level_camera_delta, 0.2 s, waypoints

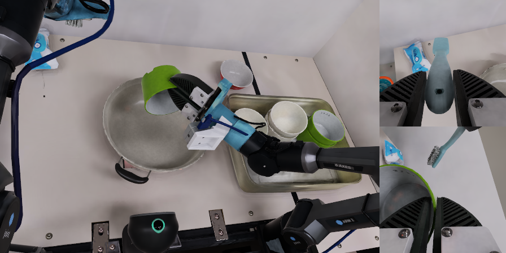R 126 507 441, -80 3 60, 8 -99 15, 6. L -103 416 481, 2 72 69, 100 0 -3, 30. Camera 734, 25 80 54, 95 -30 0

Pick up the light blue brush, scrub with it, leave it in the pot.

R505499493506499500494 L498499499500499500470
